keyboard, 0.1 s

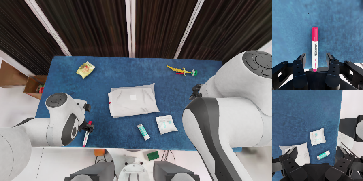R 228 547 133, 1 100 -2, 2 -2 -100, 85. L -261 798 87, 1 98 -20, 99 -3 -12, 44. Camera 860, 1 93 36, 100 -1 0

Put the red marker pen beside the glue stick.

L> f7 s1
